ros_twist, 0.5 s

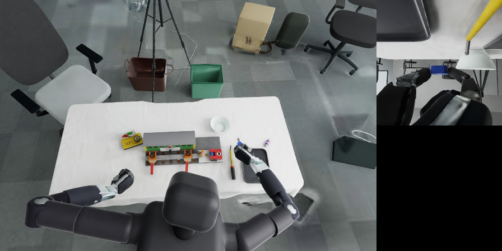R 464 -293 65, 89 3 -45, -4 100 -1, 27, tips 17 17 127, 21 73 147, 6 39 86, -11 34 83, -29 33 81. L 248 308 131, 79 23 -57, 29 -96 0, 27, tips -35 9 128, -33 69 144, -11 34 85, 6 36 82, 22 39 80. Camera -10 -12 1197, 46 2 -89, 7 -100 2

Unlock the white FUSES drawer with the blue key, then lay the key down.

right_twist: {linear: {x: -0.053, y: 0.018, z: 0.028}, angular: {x: 0.01, y: -0.10, z: -0.11}}
right_gripper: {position: 0.000}
right_thumb: {thumb_x: 0.000, thumb_y: 0.000, thumb_z: 0.000}
right_index: {index_x: 0.000, index_y: 0.000, index_z: 0.000}
right_middle: {middle_x: 0.000, middle_y: 0.000, middle_z: 0.000}
right_ring: {ring_x: 0.000, ring_y: 0.000, ring_z: 0.000}
right_little: {little_x: 0.000, little_y: 0.000, little_z: 0.000}
left_twist: {linear: {x: 0.000, y: 0.000, z: 0.000}, angular: {x: 0.00, y: 0.00, z: 0.00}}
left_gripper: {position: 0.034}
left_thumb: {thumb_x: 0.000, thumb_y: 0.000, thumb_z: 0.000}
left_index: {index_x: 0.000, index_y: 0.000, index_z: 0.000}
left_middle: {middle_x: 0.000, middle_y: 0.000, middle_z: 0.000}
left_ring: {ring_x: 0.000, ring_y: 0.000, ring_z: 0.000}
left_little: {little_x: 0.000, little_y: 0.000, little_z: 0.000}
